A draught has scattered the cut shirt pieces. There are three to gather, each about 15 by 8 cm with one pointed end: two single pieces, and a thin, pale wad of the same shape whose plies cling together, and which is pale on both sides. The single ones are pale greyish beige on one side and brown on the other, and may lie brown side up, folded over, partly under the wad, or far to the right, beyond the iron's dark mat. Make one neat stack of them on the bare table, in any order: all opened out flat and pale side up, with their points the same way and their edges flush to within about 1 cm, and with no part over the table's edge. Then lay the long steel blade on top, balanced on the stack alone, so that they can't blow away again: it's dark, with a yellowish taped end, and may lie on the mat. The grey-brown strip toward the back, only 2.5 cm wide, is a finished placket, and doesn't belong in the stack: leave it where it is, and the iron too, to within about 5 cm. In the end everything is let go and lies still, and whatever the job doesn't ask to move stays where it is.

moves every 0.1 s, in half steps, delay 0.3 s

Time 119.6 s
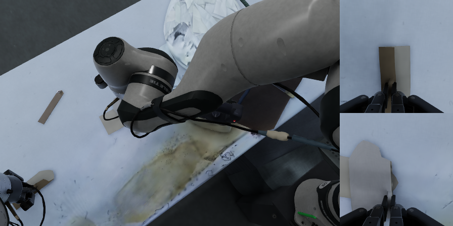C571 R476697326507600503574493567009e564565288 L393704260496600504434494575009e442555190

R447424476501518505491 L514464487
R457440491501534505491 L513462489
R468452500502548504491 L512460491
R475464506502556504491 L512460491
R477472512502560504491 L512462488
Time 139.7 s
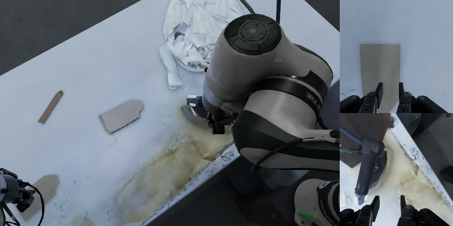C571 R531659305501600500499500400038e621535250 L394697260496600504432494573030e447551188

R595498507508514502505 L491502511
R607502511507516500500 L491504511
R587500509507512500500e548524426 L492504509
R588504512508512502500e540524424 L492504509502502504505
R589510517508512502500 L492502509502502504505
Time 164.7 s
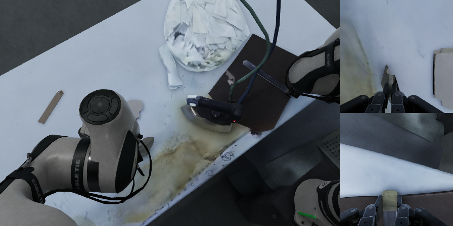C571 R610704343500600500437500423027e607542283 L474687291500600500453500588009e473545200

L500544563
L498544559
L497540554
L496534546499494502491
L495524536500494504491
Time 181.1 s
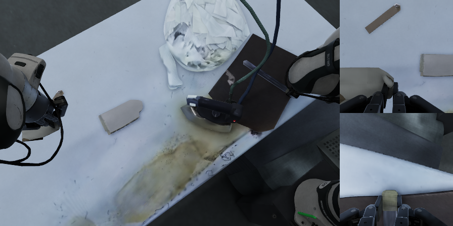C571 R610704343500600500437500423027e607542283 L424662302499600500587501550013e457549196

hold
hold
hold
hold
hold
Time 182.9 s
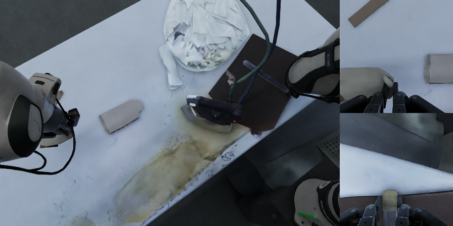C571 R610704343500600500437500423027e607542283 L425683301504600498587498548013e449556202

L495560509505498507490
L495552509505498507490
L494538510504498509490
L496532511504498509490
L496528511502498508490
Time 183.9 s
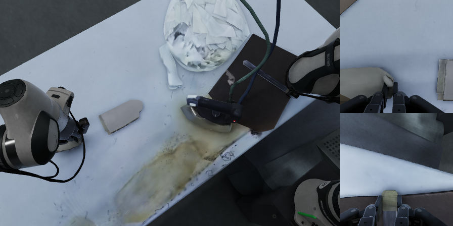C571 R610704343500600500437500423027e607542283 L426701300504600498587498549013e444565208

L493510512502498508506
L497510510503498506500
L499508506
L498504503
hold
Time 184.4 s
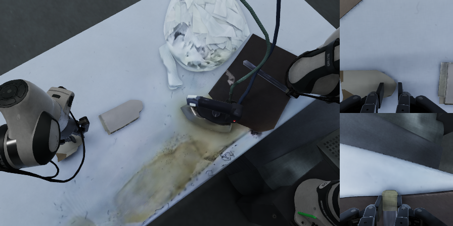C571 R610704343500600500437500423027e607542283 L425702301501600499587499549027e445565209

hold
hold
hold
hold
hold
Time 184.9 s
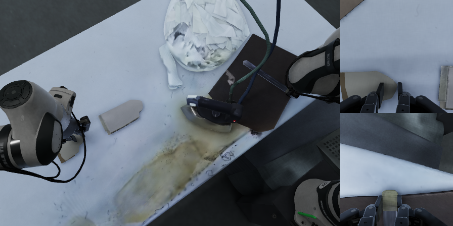C571 R610704343500600500437500423027e607542283 L425703302500600500587500550027e445566210

L501490498500512500500
L502484497500522500500
L505478496500534500500
L506472494499540497500
L505466491499542497500
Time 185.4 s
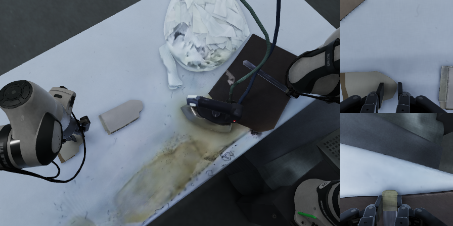C571 R610704343500600500437500423027e607542283 L425703302500600500587500549027e445566210

L502464485498544499500
L501470482496532500500
L501476478496522500500
L504482477494514499500
L505484475494510499500
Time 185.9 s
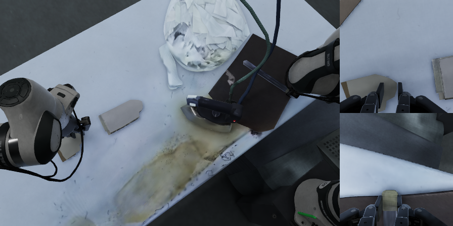C571 R610704343500600500437500423027e607542283 L425701304500600502595500530027e445565209

L505486475494508499500
L505486475494508499500
L505486480496506500500
L505490484
L504494489
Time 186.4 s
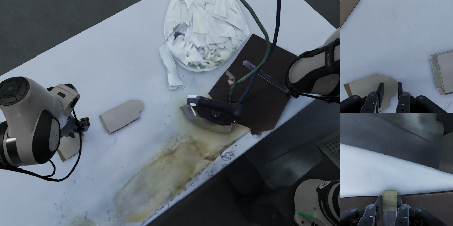C571 R610704343500600500437500423027e607542283 L425700304500600502597500525027e444565208

L504498493
L504500498
hold
hold
L501502503
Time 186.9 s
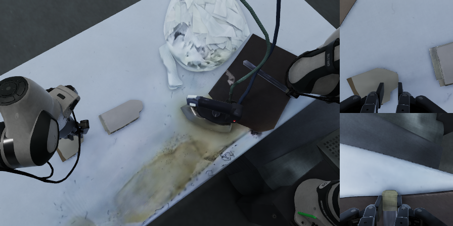C571 R610704343500600500437500423027e607542283 L425698301499600499598501522027e445563206

L500502504
L500502504
L500502504
L500502504
L500502504
L500502504
L504514505503492495500
L508522507507484492500
L509530508508480491500
L508530507507484492500
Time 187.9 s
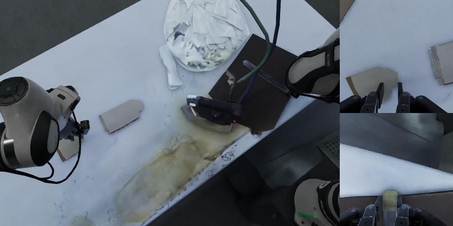C571 R610704343500600500437500423027e607542283 L426698301500600499598500522027e445563206

L507532504505488496500
L506530501502492497500
L506528501501492498500
L505528499501494498500
L505530499501494498500
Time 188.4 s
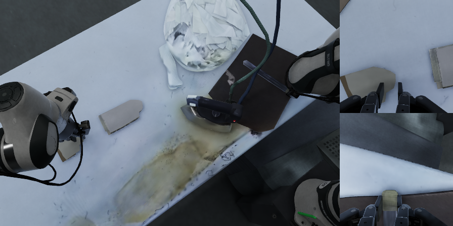C571 R610704343500600500437500423027e607542283 L427700301504600501596496528027e444564206

L504526500
L503522502
L502520504
L501516505502494501472
L501514505502496501472
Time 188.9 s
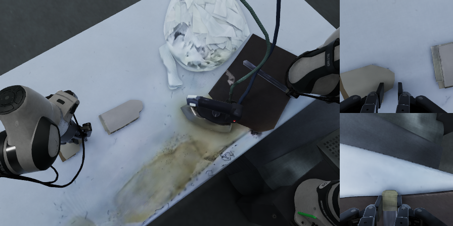C571 R610704343500600500437500423027e607542283 L428703299506600500596495529027e443565207

L500514507502496501476
L500514507502496501485
L501514505502496501490
L501510505502498501490
L502510504499498502490
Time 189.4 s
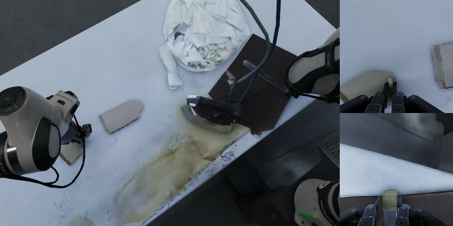C571 R610704343500600500437500423027e607542283 L428704299506600500596494529010e443565207

L501508503
L502508501
L502508501
L502508501
L502508501
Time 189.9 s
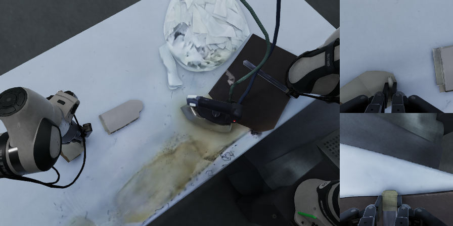C571 R610704343500600500437500423027e607542283 L428704300506600501595494531010e443566207

L502508501
L502508501
L502508501
L502508501
L502508501
L502508501
L502508501
L502508501
L502506501
L502506501
L502506501
L502508501
L502508501500502500516
L502506501500502500516
L502506501500502500515
L499508497498502499507
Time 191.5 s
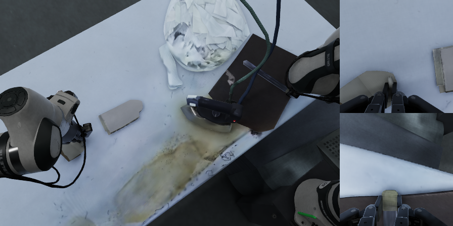C571 R610704343500600500437500423027e607542283 L428704300505600501595495532010e443566207

L494508494
L494508494
L494508494
L494508494
L494508494
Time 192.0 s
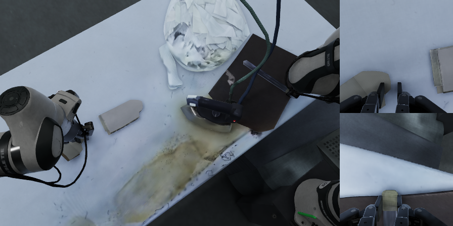C571 R610704343500600500437500423027e607542283 L429704301505600502595494531025e443566208

L494508494
L494508494
L494508494
L494508494
L492482498500494500500
L489458498500486500500
L487456499500470500500
L486454501500458500500
L485454503501450503500
L485456505502448504500
L488456509502446504500
L489458510502446504500
L490458508502444504500
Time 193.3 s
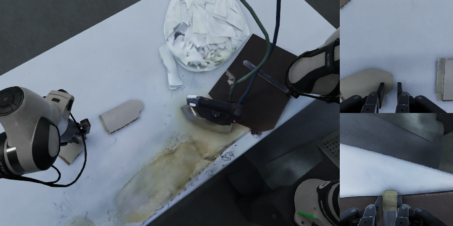C571 R610704343500600500437500423027e607542283 L427703301505600502586494550025e444565208

L489458510502444504500
L489458510502444504500
L489460510504444505500
L489460510505444503500
L489460510503444502500
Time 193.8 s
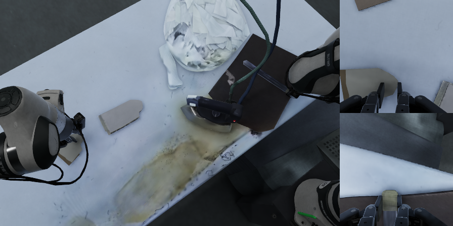C571 R610704343500600500437500423027e607542283 L424702302503600504564495576025e447564209

L490462508504444500500
L489462510504446500500
L490464513504446500500
L490464513504444500500
L492466514505444499500
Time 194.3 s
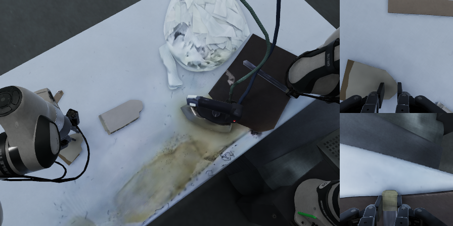C571 R610704343500600500437500423027e607542283 L422702303500600506534495594025e450563211

L491466516505444499500
L491466516505444499500
L491466516505444499500
L491468516505444499500
L492468518504444498500
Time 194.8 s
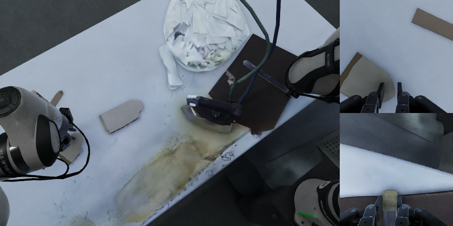C571 R610704343500600500437500423027e607542283 L420702304498600507500493600025e452563213

L495468516504460498500
L498468515504476498500
L502470513503488499500
L503470511503494499500
L504472509
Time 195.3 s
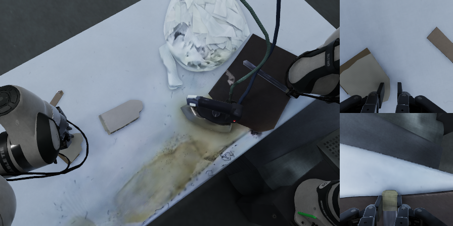C571 R610704343500600500437500423027e607542283 L417702305496600507470492595025e455563215

L504470509
L503472506
L503478502
L504486498
L504494493
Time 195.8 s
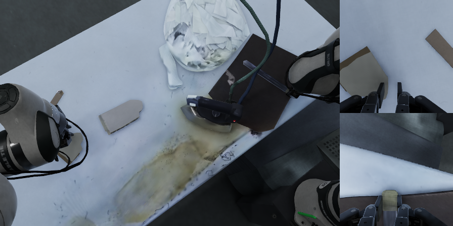C571 R610704343500600500437500423027e607542283 L417701307496600508466491594025e455563215

L504502489
L504504489
L504504493
L503502495
hold
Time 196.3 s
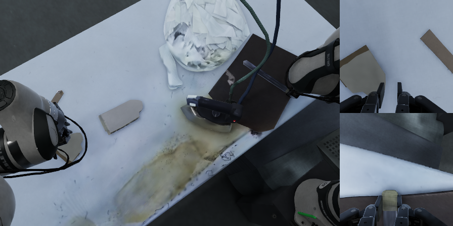C571 R610704343500600500437500423027e607542283 L417698307496600509466490593025e456562214

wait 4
L499510495498502499500
L497520489
L496526486497504498500
L494524490
L495524493
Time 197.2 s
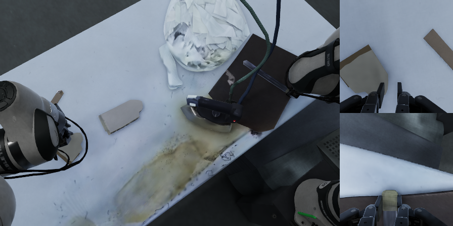C571 R610704343500600500437500423027e607542283 L418699306496600508466491594025e456562214

L498526496497502498500
L497528498
L498530499
L497532501499502497500
L496530502
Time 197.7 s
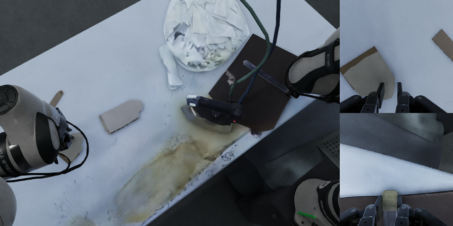C571 R610704343500600500437500423027e607542283 L418701303497600506466494594025e456562214

L495526504
L494522506501502498474
L493520508501502498474
L494518510501502498478
L494518510501502498487
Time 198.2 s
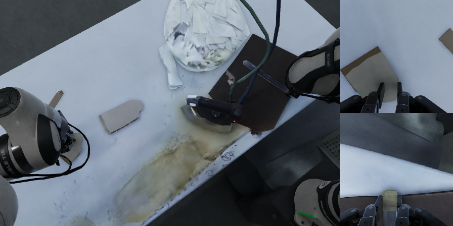C571 R610704343500600500437500423027e607542283 L419703302498600504466495594024e456562215

L494518510501502498492
L492516509500502500492
L490512513502502501492
L491508511
L494508510
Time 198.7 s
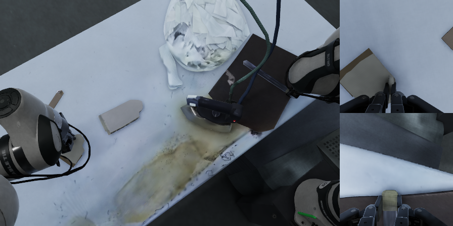C571 R610704343500600500437500423027e607542283 L419704301499600504467496594008e455563215

L496508507
L498508503
L499508502
L500506500
L500506500
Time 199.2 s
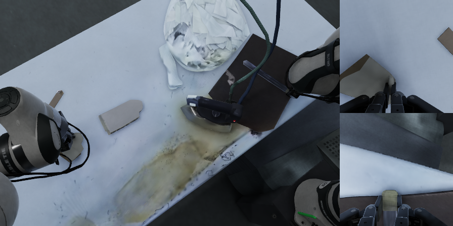C571 R610704343500600500437500423027e607542283 L418704303498600504467495594008e455564215

L500506500
L501506498
L501506498
L501506498
L501506498
L501506498
L501506498
L501506498
L501506498
L501506498
L501502498505500496492
L500498500510500494492
L502494501515500490492
L504490498519500488492
L508486493519500488492
L512484491519500488492
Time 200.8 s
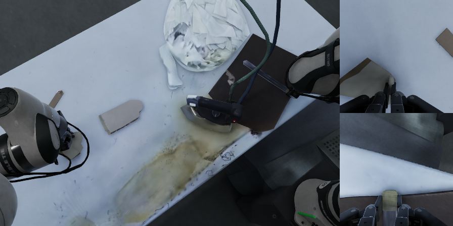C571 R610704343500600500437500423027e607542283 L418704303499600505467495594007e454564215

L514476487518500489492
L515468486518500489492
L515460483517500491492
L515452483517500491492
L511440477510502494492
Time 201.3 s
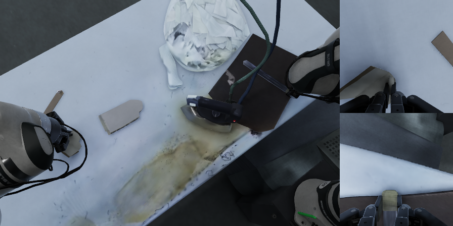C571 R610704343500600500437500423027e607542283 L416703305507598517466486593007e449564211

L510430471506502497492
L508420466
L512416460
L515414455
L515416451
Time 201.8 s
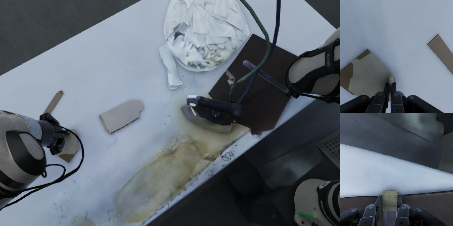C571 R610704343500600500437500423027e607542283 L415701305511596525465480591007e445563206

L517432455
L521448459
L526462464
L528470468
L521474475
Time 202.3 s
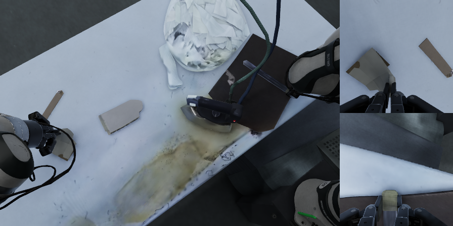C571 R610704343500600500437500423027e607542283 L412691303511596527464478591007e447558201

L512474484
L503478490
L498486496
L496496502
L497502505
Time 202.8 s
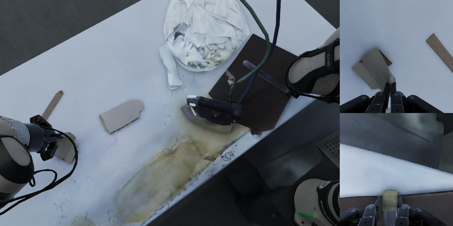C571 R610704343500600500437500423027e607542283 L416687298512596525465481592007e450554199

L497506505
L497506505
L499506506
L499506506
L499506506
L499506506
L498506508
L498504508
L496502507
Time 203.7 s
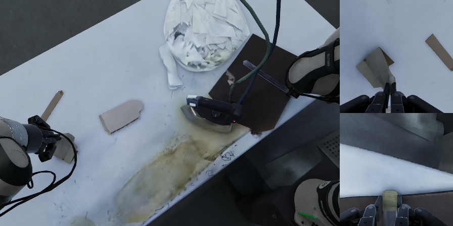C571 R610704343500600500437500423027e607542283 L416686297511596525466480592007e452552197

L495500509
L495498509
L496498507
L498500503
hold
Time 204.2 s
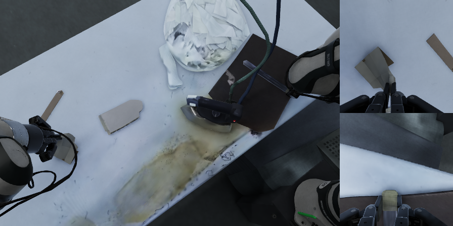C571 R610704343500600500437500423027e607542283 L416686298512596525465481592007e451553198

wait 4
L500476500491506504493
L501454498484512504493
L500432496475518506493
L496416491470518508493
L498414483466516510493
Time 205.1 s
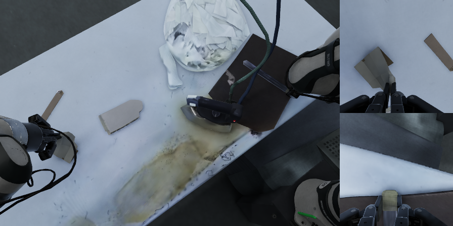C571 R610704343500600500437500423027e607542283 L416686299512596524467481592007e451553198

L504418477466514510493
L518436473474516513493
L529450470481518512493
L543468462487520514493
L553478457490524513493
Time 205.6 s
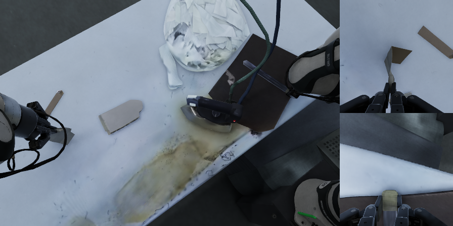C571 R610704343500600500437500423027e607542283 L417674300512599508481494598007e456551199

L564484449493526512493
L570486444493528512493
L566486446495526513493
L555486449496524514493
L545488455498520515493
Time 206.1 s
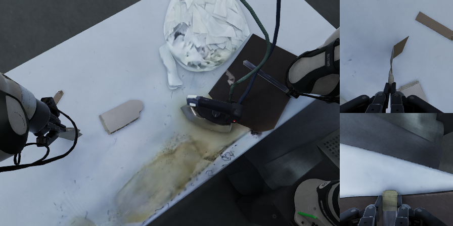C571 R610704343500600500437500423027e607542283 L427670299509600503496498600007e461548199

L526490460499514513493
L517492463500512512493
L513492466500510512493
L512492468499510509493
L515492470499508509493
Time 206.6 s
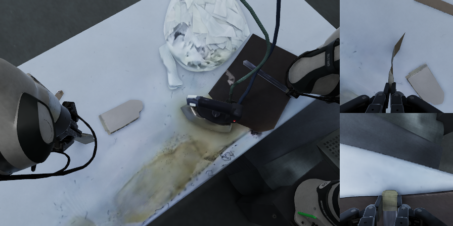C571 R610704343500600500437500423027e607542283 L438669296506600500509499600007e467545196

L514492471499508509493
L513492473501508510493
L513492473501508510493
L508492475499506509493
L502492473499504509493
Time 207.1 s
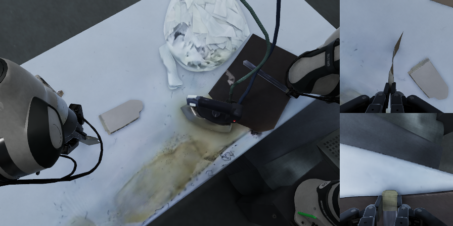C571 R610704343500600500437500423027e607542283 L441669294505600500514499599007e469544194

L498492476499502509493
L495492476499502509493
L494492478499502509493
L494494478499502509493
L495494481500500507493
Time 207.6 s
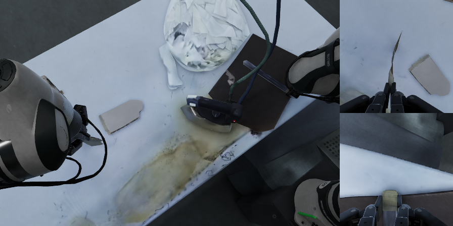C571 R610704343500600500437500423027e607542283 L444669293504600500517499599007e471543194

L496494486
L498496492
L498498496
hold
L496504502
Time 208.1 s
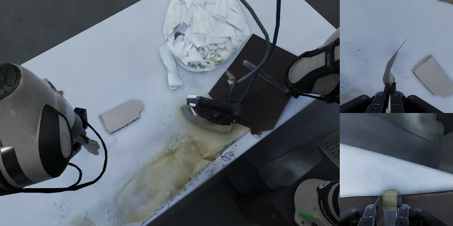C571 R610704343500600500437500423027e607542283 L443668291500600500519500598007e473542192

L498504503
L498504503
L498504503
L498504503
L498504503
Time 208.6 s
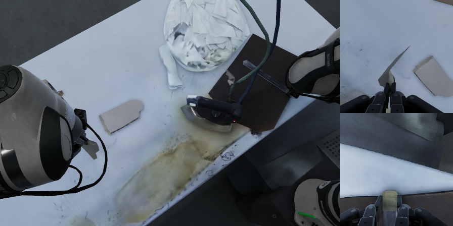C571 R610704343500600500437500423027e607542283 L443667290499600500518500598007e473541191

L498504503
L500504504
L500504504
L500502504
L500502504
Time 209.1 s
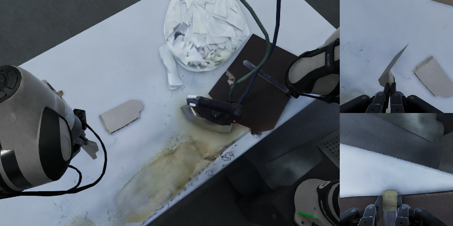C571 R610704343500600500437500423027e607542283 L443667290499600500518500598007e473541191

L500500504
L500498504
L500498504
L500498504
hold
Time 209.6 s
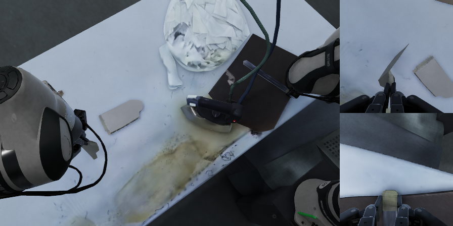C571 R610704343500600500437500423027e607542283 L443668290500600500518500598007e473541191

hold
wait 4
L510508515
L521520531
L531530546
L537536556
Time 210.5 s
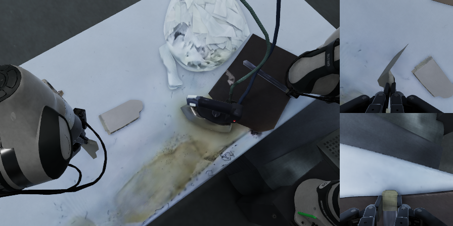C571 R610704343500600500437500423027e607542283 L443668291500600500518500598007e472542192

L536540561
L534542564
L532544568
L531546569
L529546566
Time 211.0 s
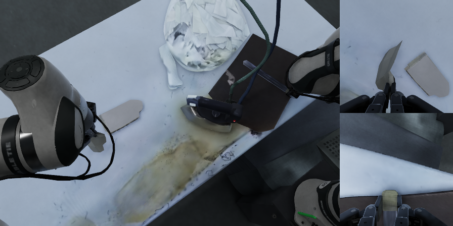C571 R610704343500600500437500423027e607542283 L447672297499600499518501598007e470544197

L528548563
L525548561
L524548558
L524548558
L524548558
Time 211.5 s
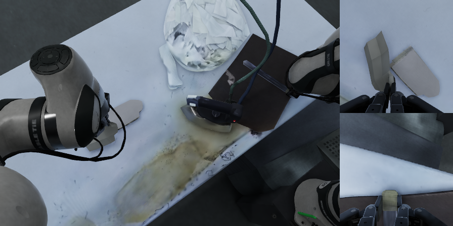C571 R610704343500600500437500423027e607542283 L454680308500600499518501598007e466552207

L525548561
L525548561
L526548562
L525548563
L517534550
